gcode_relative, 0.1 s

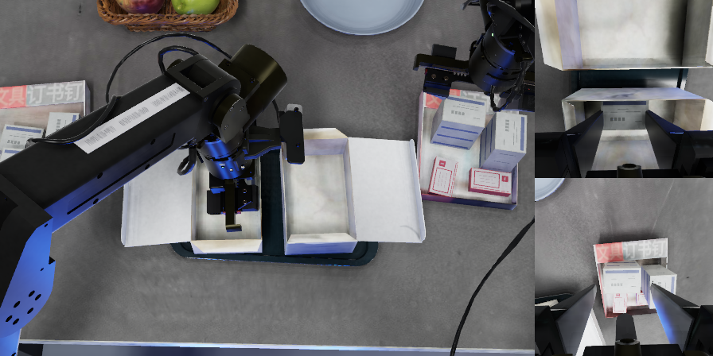R 412 -262 107, 13 -3 -99, -19 -98 1, 67. L 319 28 45, -2 -13 -99, -100 -4 2, 48. Camera 2 -6 858, 37 0 -93, 1 -100 0

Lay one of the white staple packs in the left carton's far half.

T1 G91 G1 X0.0 Y0.0 Z0.0 A0.0 B0.0 C0.0 S65.8
T2 G91 G1 X0.1 Y0.0 Z-2.0 A0.0 B0.0 C0.0 S37.0
